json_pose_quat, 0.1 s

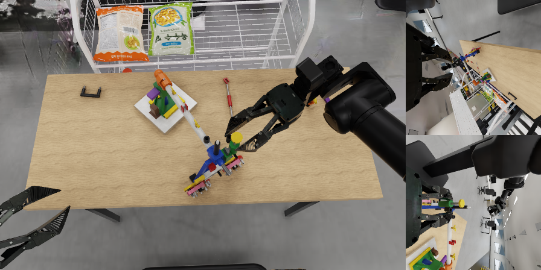R 401 -67 215, -49 83 -25, 85 52 3, 35. L 264 260 301, 59 -70 -40, 79 41 45, 30. Camera 157 10 846, 38 -2 -92, -3 -100 0
{"right": {"position": [0.401, -0.067, 0.215], "rotation": [0.526, -0.381, -0.695, -0.310], "gripper": 0.035}, "left": {"position": [0.264, 0.260, 0.301], "rotation": [0.538, 0.535, 0.645, -0.095], "gripper": 0.030}}

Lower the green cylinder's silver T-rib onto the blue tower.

{"right": {"position": [0.402, -0.067, 0.206], "rotation": [0.524, -0.382, -0.696, -0.307], "gripper": 0.000}}
